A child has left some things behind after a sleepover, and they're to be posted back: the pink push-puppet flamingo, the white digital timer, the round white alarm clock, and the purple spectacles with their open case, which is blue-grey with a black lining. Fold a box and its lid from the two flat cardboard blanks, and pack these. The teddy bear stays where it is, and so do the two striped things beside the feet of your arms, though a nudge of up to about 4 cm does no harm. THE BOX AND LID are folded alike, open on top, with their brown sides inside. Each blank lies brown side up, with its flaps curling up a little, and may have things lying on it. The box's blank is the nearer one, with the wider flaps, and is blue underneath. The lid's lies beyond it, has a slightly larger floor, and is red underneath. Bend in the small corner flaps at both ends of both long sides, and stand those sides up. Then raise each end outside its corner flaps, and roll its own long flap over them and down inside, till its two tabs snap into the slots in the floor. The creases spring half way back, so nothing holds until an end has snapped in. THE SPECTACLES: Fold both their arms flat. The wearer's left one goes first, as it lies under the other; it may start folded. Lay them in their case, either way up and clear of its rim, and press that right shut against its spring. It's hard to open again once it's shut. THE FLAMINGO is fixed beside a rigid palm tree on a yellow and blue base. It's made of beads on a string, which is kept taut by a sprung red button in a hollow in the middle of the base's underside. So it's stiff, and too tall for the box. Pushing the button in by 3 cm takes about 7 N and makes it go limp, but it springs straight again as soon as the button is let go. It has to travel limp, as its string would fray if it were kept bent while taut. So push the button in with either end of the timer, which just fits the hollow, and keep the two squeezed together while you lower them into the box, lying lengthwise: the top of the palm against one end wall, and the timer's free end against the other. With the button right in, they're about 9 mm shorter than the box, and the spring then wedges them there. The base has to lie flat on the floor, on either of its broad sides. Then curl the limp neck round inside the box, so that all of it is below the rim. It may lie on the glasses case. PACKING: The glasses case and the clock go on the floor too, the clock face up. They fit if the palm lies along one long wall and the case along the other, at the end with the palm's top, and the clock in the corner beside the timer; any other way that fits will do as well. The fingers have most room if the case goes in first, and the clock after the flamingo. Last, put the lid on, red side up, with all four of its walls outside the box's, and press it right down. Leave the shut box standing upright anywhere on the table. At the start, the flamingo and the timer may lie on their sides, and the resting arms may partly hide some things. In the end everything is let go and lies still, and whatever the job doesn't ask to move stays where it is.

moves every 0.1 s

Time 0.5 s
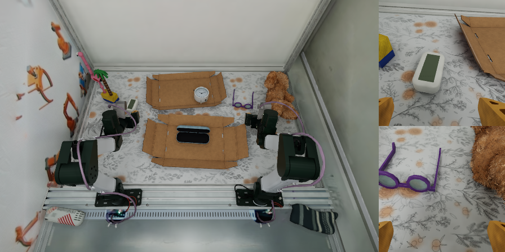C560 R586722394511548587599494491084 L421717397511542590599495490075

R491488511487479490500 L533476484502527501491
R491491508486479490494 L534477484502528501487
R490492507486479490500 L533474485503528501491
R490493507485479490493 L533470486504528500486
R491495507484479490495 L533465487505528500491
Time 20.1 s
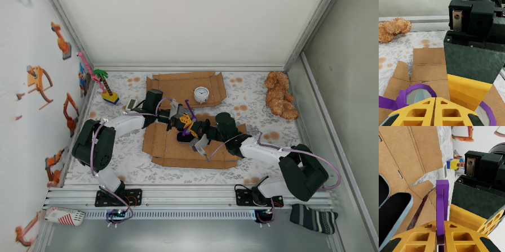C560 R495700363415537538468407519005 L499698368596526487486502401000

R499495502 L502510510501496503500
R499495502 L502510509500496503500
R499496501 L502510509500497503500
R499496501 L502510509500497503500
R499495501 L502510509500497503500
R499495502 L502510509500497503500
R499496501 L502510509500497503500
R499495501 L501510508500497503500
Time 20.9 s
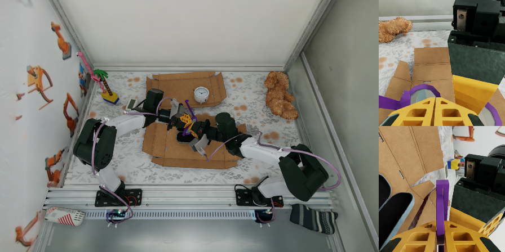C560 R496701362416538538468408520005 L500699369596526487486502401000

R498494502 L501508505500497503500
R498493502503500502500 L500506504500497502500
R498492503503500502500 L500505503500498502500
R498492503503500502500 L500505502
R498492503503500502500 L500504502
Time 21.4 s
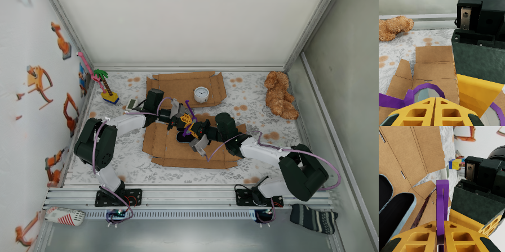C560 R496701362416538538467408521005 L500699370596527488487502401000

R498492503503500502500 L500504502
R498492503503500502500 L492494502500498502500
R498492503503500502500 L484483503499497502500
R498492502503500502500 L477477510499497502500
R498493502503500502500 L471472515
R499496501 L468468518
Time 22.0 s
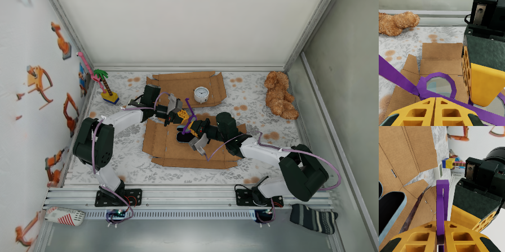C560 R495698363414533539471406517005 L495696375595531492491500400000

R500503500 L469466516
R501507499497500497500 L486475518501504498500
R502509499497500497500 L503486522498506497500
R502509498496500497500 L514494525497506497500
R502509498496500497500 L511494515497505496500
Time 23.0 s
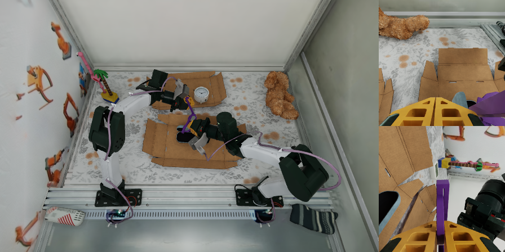C560 R495696364414532540472405515005 L503693389594532489488500401000

R502510498496500496500 L507488488503500496500
R501509498497500497500 L497489479502500497500
R501507498498500498500 L489488473
L489479473503501496500
L492473479505501495500
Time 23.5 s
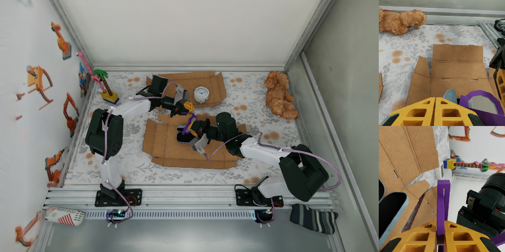C560 R495699363415535539470406518005 L502696383594533489490497401000

L494475482506501495500
L496480483505501495500
L496484483504502495500
L497484484504502495500
L498484484504502496500
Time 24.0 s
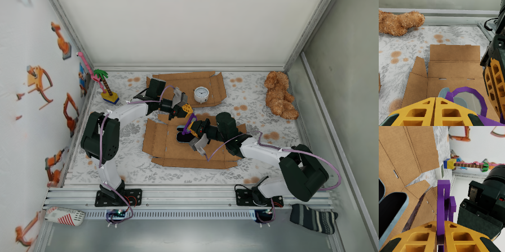C560 R495699363415535539470406518005 L501696380594532491491499400000

L498484483504502496500
L498485482503502496500
L498485485503502496500
L498485488502502496500
L498485490502502497500
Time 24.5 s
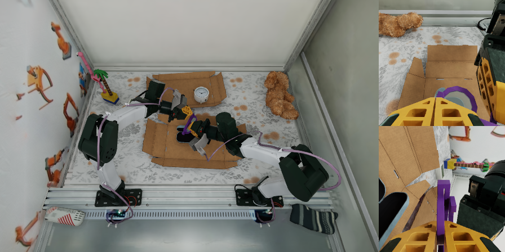C560 R495699363415535539470407518005 L501696378594532491490500400000

L499485490502502497500
L498485490502502497500
L498485490502502497500
L498485490502502497500
L498485490502502497500
L498485490502502497500
L499487491502502497500
R501504500 L500491493501502497500
R501506499498501498500 L500494496
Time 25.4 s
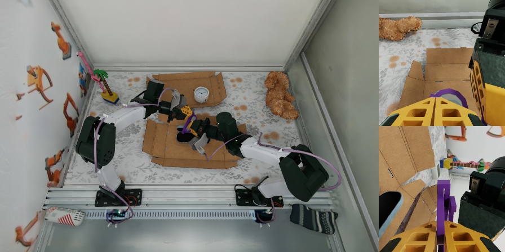C560 R495697363414533540471406516005 L500694376595531491490502401000

R501506499497501498500 L500496497
R502506499497501498500 L500495498
R501506499497500498500 L500495498
R501506499497500498500 L500495498
R501506499497500498500 L500495498
R501506498497500498500 L500495498
R501506498497500498500 L500495498
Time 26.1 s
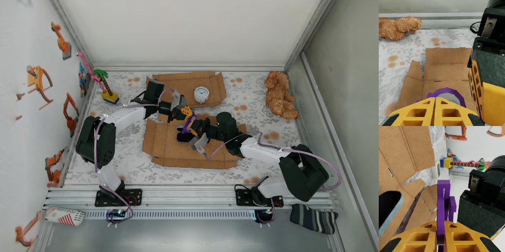C560 R495697363414533540471406516005 L500694376595530490489501401000

R501506498497500498500 L500495499
R501506498497500498500 L500495499
R501506499497500498500 L500496500
R501506499497500498500 L500496500
R501505499 L500497500
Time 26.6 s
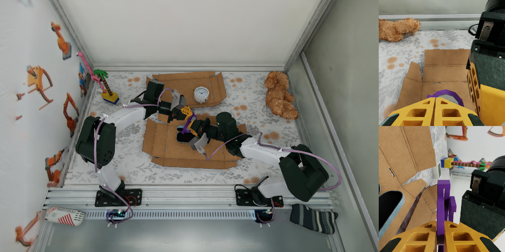C560 R495698363415534540471406516005 L500693376595530490489501401000

R501505499 L500497500
R501504499 L500497500
R500504499 L499497500
R500504499 L486491500
R500504499 L472486501500499500500
R501504499 L473487500
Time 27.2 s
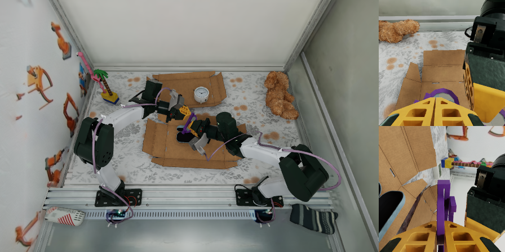C560 R495698363415534540470406517005 L497691375595529490489501401000

R501504499 L467485501
R500503499 L467483498
R500506499496508498500 L470489491496496503500
R501510498494515496500 L475494485493491506500
R501513497492522496500 L482503477489487509500
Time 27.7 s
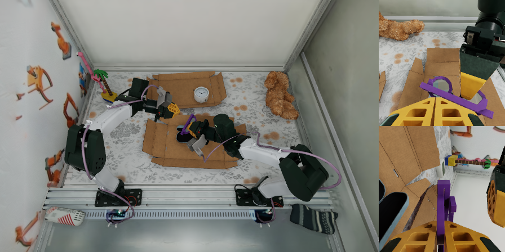C560 R494700362418537543469407521005 L486686373595530494494500400000

R505513499491526496500 L483513477484483512500
R509513502491529496500 L484520481481481514500
R512512504492531496500 L485522483480480515500
R512511505492532497500 L484522484480479515500
R511509506493533497500 L483523483480478516500
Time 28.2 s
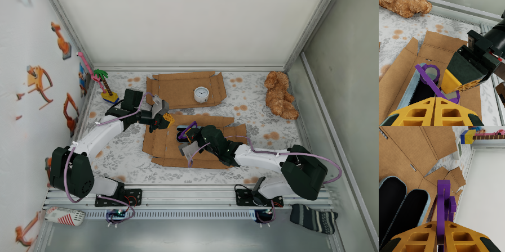C560 R493705359435547560471412538005 L481688362591541506514483403000

R510506508493533497500 L481523483480478516500
R508506509493533497500 L481523483480477516500
R510509508493533497500 L479525483480477516500
R511512505493533496500 L479526482479477516500
R512513503493532496500 L478525483479477517500
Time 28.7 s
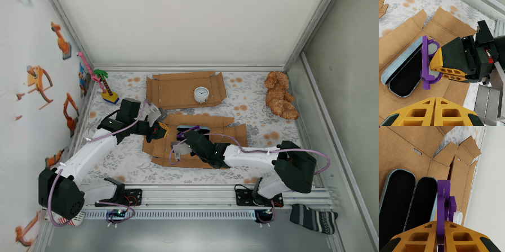C560 R493708360460555573482417553005 L475692354582556516538469413000

R512512502493532495500 L477525482480477517500
R514512502494532495500 L476525481480476517500
R514513500494532494500 L475526480480476517500
R516514499494532493500 L474525481480476518500
R517514498494531493500 L474525480480476518500
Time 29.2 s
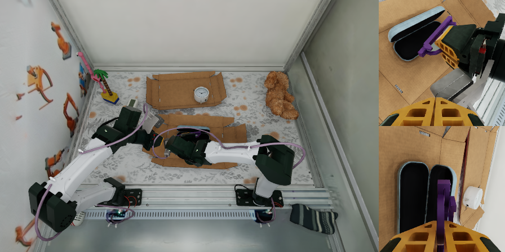C560 R493713360488564576498424565005 L469697346567571522563462432000

R517520508496525496500 L476524476480478517500
R519528516496517497500 L475523477481478516500
R517524515498511497500 L479518484486483513500
R514528518497507497500 L477518486486482514500
R508534518496504498500 L476518485486481516500
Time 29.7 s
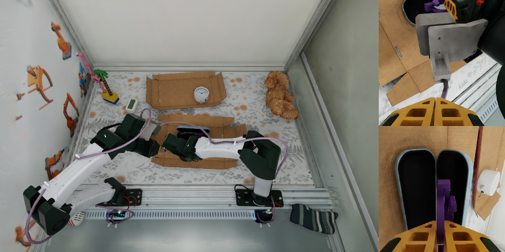C560 R496720364501568573508427568005 L464701337554582518578459453000

R505530514496502499500 L474518481485479517500
R506523508497501497500 L473517479485478518500
R505513502 L471515480485477518500
R504509500 L470515480485476519500
R506510500499500497500 L475510488490481515500
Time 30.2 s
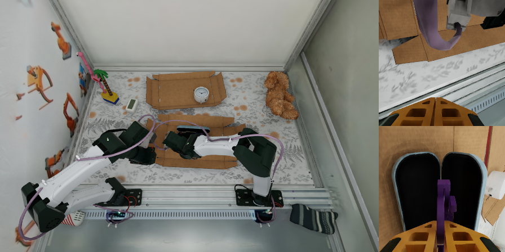C560 R496725367501570572509429570005 L459707327539592510591464478000

R506510500499500497500 L476508489491483515500
R507510500499500496500 L477507491492484514500
R507509500499501496500 L478507490492486514500
R508509500499501496500 L481505494495489512500
R508509500499501496500 L482504495496490512500
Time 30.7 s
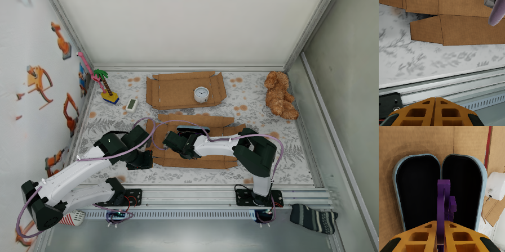C560 R495725367500570572510429570005 L455709323530595505595470495000

R508509500499501496500 L483504495496491512500
R508509500499501496500 L483505495496492512500
R508509500499501496500 L483505495496492512500
R508509500499501496500 L482505495496492513500
R507508500500501496500 L482505495496493513500
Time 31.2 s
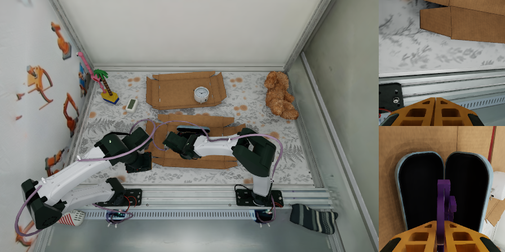C560 R496726367501570571509429570005 L454709320527596502596473504000

R505505500 L483505497497494512500
R503501500 L485504500498496511500
R502499501 L486503501499497510500
R502499501 L487503502500498510500
R502499501 L487503502500499510500
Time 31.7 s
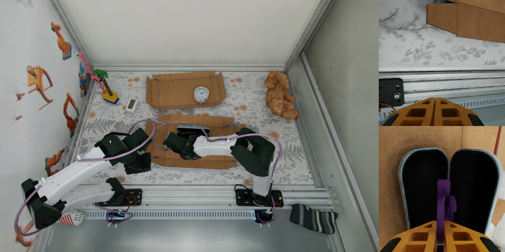C560 R497727366502571571508430570005 L453710319525597500596475508000

R502499501 L487503502500499510500
R502499501 L487503502501499510500
R502499501 L487502502501499509500
R502499501 L487502502501499509500
R502499501 L487503503500499510500
L487503503500499510500
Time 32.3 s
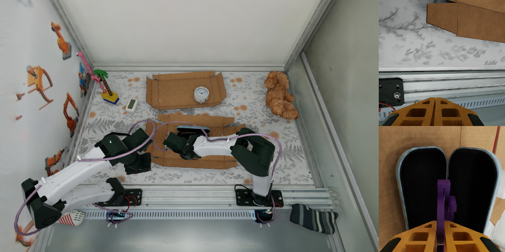C560 R497727367503570571508429570005 L453710319525597500597475508000

L487503503500499510500
L487502503501499509500
L487502503501499509500
L489501503501499508500
L491501503501500507500
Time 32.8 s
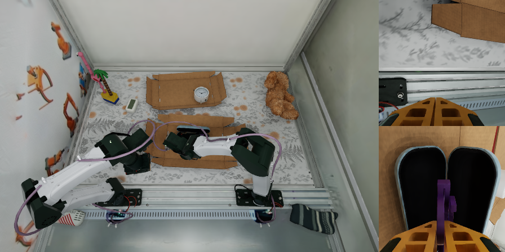C560 R497727367503570571508429570005 L452710319523597501597477508000

L491500503501500506500
L492500503501500506500
L492500503501499506500
L492500503501499506500
L492500503501499506500
L492500503501500506500
L492500503501500506500
L492500503501500506500
L492500503501499506500
R501505503 L492500503501499506500
R501509506 L493499503501500505500
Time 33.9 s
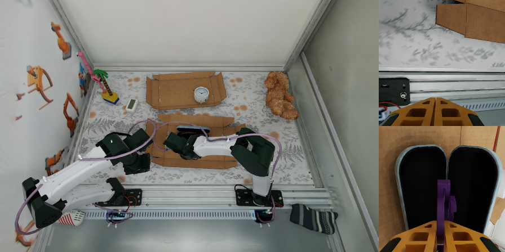C560 R498728367504570571507429570005 L451711319520598500598480508000

R500512508 L495498503501500504500
R497510509 L495498503501500503500
R494507508501500504500 L496498503501500503500
R492503506501500505500 L496498503502500503500
R492503506501500505500 L496498503501500503500
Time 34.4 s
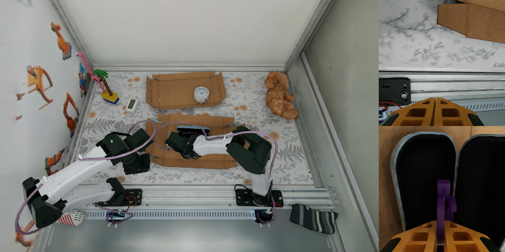C560 R500732369506570571506429570005 L451711319520598500598480508000

R492504507501499504500 L496498503501500503500
R493505508500499504500 L496498503501500503500
R493504507500499504500 L496498503501500503500
R492502504500499504500 L496498503501500503500
R491501502500499504500 L496498503501500503500
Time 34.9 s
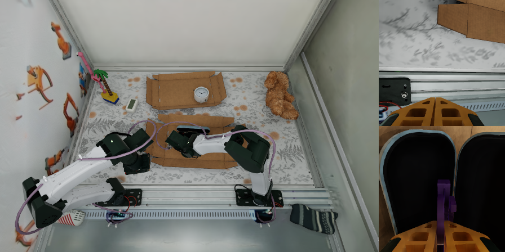C560 R500733371507570571506429570005 L451711319520598500598480508000

R491500501500499504500 L496498502501500503500
R491500501500499505500 L496498502502500503500
R491499501500499505500 L496497503502500503500
R491499501500499505500 L496498503501500503500
R491499501500499504500 L496498503501500503500
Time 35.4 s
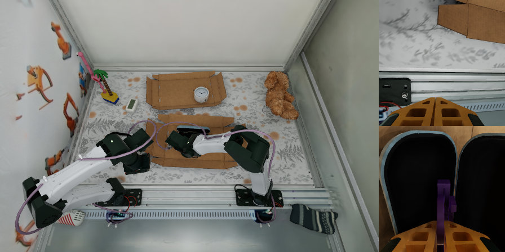C560 R500734371507570571506429570005 L451711319519598500598481508000

R491499501500499504500 L496498503
R491499501500499504500 L496498502
R491499501500499504500 L496498502
R491499501500499504500 L496498503501500503500
R491499501500499504500 L496498503501500503500
R492499500500499504500 L496498503501500503500
R493498500500499503500 L496498502
R495499500 L496498502501500503500
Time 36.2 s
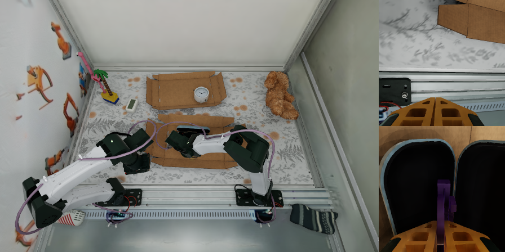C560 R499734371505570571507428570005 L451711319519598500598481508000

R495499500 L496498502
R496499499 L496498503501500503500
R496499499 L496498503501500503500
R496499499 L496498502501500503500
R496499499 L496498502
R496499499 L496498503
R496499499 L496498503501500503500
R496499499 L496498502501500503500
R497499500 L496498502
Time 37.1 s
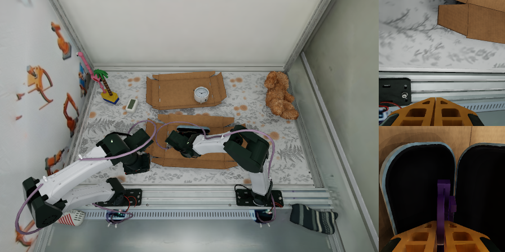C560 R499734371505570571508429570005 L451711319519598500598481508000

R498499500 L496498503
R498498501 L496498503501500503500
R498498500 L496498503501500503500
R499498500 L496498502
R499498501498500501514 L496498502
R501497502497500500500 L497498502
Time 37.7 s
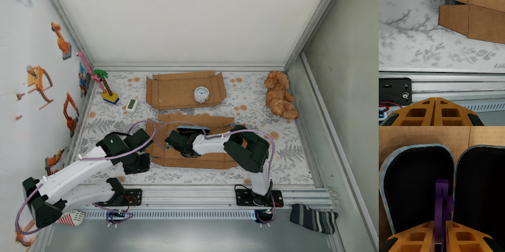C560 R498733372504570572508428569013 L450711319519598501598481509000

R500497502495500500507 L497498502
R502499500493499500500 L497498502
R502498494486499500500 L498498502
R502496489481499500500 L498498502
R502494485481500500504 L498498502
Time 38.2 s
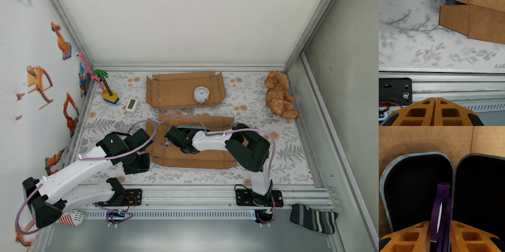C560 R497733372502576565508435575017 L450711319519598501598481509000

R504494482484500500500 L498498502
R506494480486501499500 L498498502
R506492480488501499500 L498499502
R509472487486502501515 L498499501
R516455491482502501515
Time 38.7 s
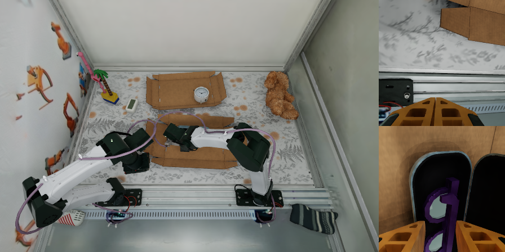C560 R497732367502586551507449586030 L450710320518598501598482509000

R515454498484502502527
R516460502488501501519
R514474502491500499528
R512481501492499498520
R510481505493499498529
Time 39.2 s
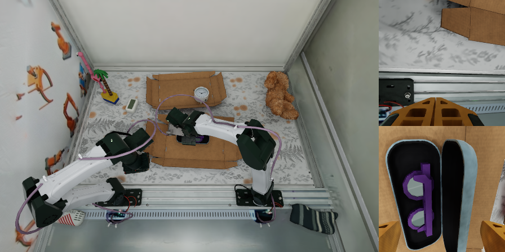C560 R499722371500591541512459590076 L450710320517598501598483509000

R508482508493499498520
R508488504494499498510
R508496498494499497500
R509503493494499496500
R508503493495499496500
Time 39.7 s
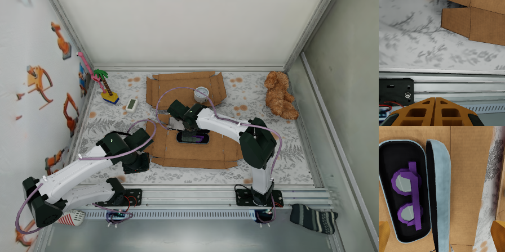C560 R499717374499592540512461591091 L450710320517598501598483509000

R507502494496499497500
R506501495496499497500
R506501495496500497500
R506501495496500497500
R506501495496500498500
R506500495496500498500
R506500495496500498500
R506500495496500498500
R506500495497500498500
R506500496497500497500
R506500496497500497500
R506500495497500497500
R506500496497500497500
R506500496497500497500
R506500496497500497500
R506500496497500497500
R506500496497500497500
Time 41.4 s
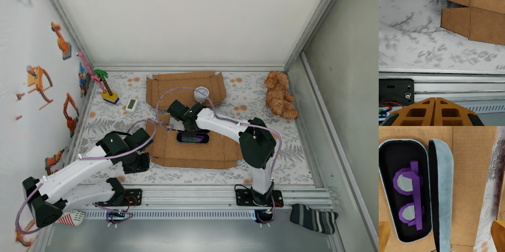C560 R499718374500592539511462592091 L450710320517598501598483508000

R505500497497500498500
R504500497
R503500498
hold
hold
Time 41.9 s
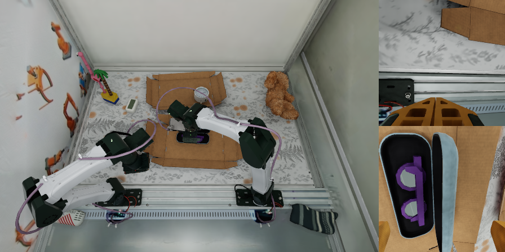C560 R500718373501593537510463592091 L450710320517598501598483508000

hold
hold
R500511498503500501500
R499520496506499501500
R499526493508499500500
R498515498509499501500
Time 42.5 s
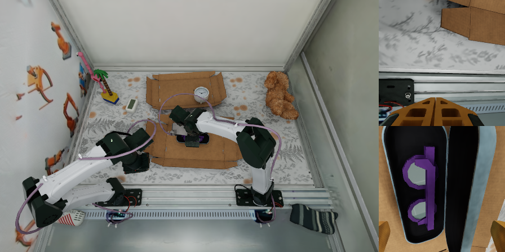C560 R503726370504593536509464593091 L450710320517598501598483508000

R492506502511499503500
R492504504511500504500
R496506502511501503500
R497505501510501503500
R496503501510501503500
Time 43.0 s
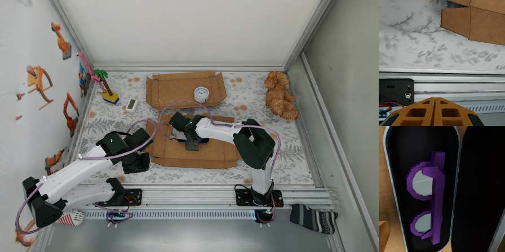C560 R503730370504591542507458591091 L450710320517598501598483508000

R496501501509501504500
R497502500508501503500
R497503498507501503500
R498501497506501503500
R498499497505501503500
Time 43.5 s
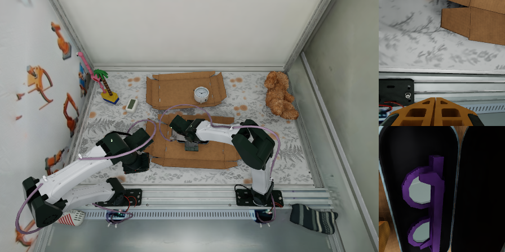C560 R502732371503589546508454588091 L450710320517598501598483508000

R498498496504501502500
R498497496504501502500
R498497496504501502500
R499497496503501502500
R499497497503500502500
R499497496503500502500
R499497496503500502500
R499497496503500502500
R499497496503500502500
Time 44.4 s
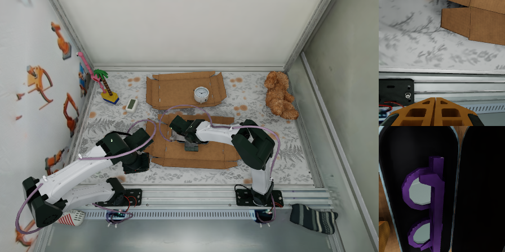C560 R502733371503588547508453588091 L450710320517598501598483508000

R499497496503500502500
R499496497503500502500
R499495498
R499495499
R499495500
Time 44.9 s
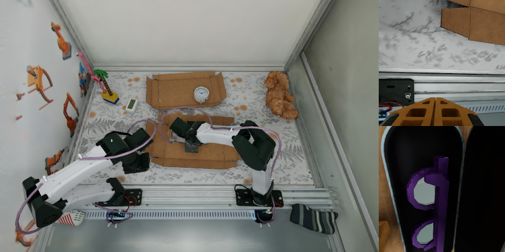C560 R502733370502587548508452587091 L450710320517598501598483508000

R499495500
R499495501
R499495501
R499496501
R499496501
R499496501
R499496501
R499496501
R499496501
R499496502
R500497502
R500498502
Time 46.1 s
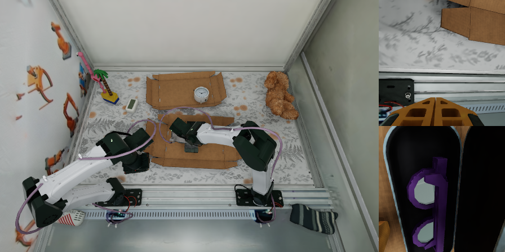C560 R502732370501587549509451587091 L450710320517598501598483508000

R500498502
R500499502
R501501499501501499495
R501504497502501499495
R502506494503500499492
R502509492502500498492
R503511491501500498492
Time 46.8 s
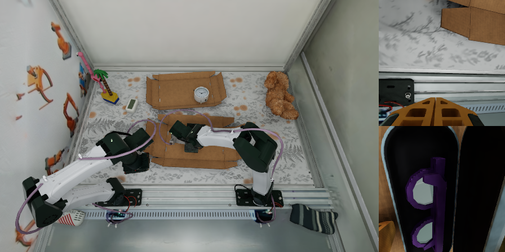C560 R502732369502585553509447584080 L450710320517598501598483508000

R503514489500500497492
R504517487499499497492
R505520484497499497492
R506519486496499497492
R507521485494499496492
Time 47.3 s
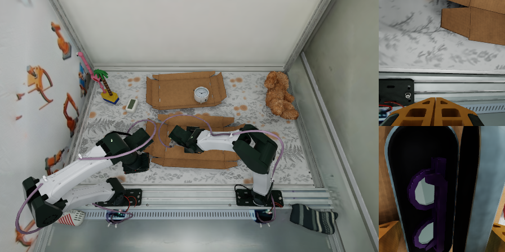C560 R502732368502581559509441580068 L450710320517598501598483508000

R507523484493499496492
R508524484493499495492
R508526483492499495492
R509528482491499495492
R510529482491499494492
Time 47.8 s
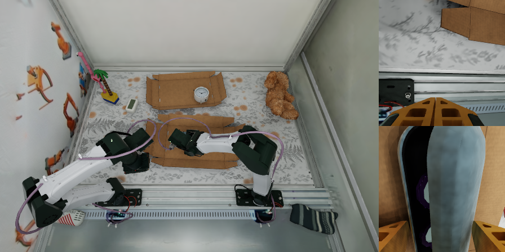C560 R502734365502580560509440580054 L450710320517598501598483508000

R510527484491499494492
R507521490493499495492
R508522489492499495492
R508522489492499495492
R508523488492498494492
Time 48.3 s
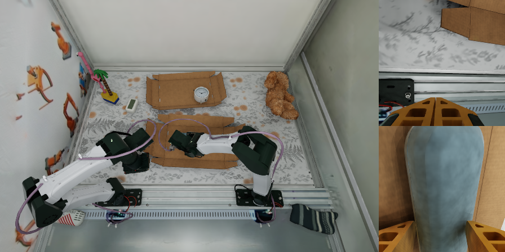C560 R502734365503580560509440579044 L450710320517598501598483508000

R508523488491498494495
R508523488491498494495
R508523488491498495506
R508523488491498495500
R510517492493499496500
R511511495495500497500
R513505499497500498500
